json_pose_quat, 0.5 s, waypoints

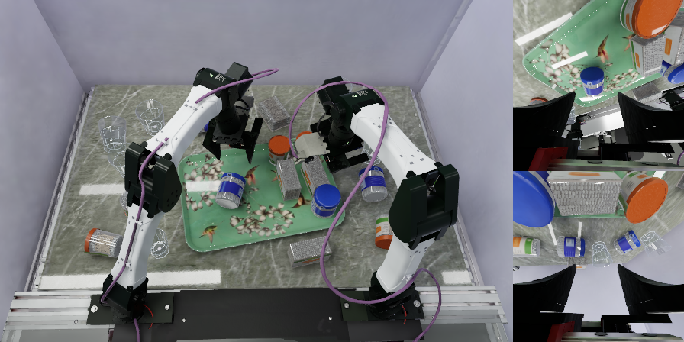R 372 -244 159, 21 -9 -97, 93 31 17, 86. L 363 58 137, 5 -20 -98, -28 -94 18, 86. Camera -180 23 962, 51 -2 -86, -2 -100 2
{"right": {"position": [0.372, -0.244, 0.159], "rotation": [0.114, 0.586, 0.802, 0.026], "gripper": 0.086}, "left": {"position": [0.363, 0.058, 0.137], "rotation": [0.095, 0.985, -0.137, 0.036], "gripper": 0.086}}

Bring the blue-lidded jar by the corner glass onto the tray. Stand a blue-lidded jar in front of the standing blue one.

{"right": {"position": [0.462, -0.265, 0.139], "rotation": [0.142, 0.752, 0.640, 0.069]}, "left": {"position": [0.346, 0.072, 0.103], "rotation": [0.080, 0.987, -0.129, -0.056]}}
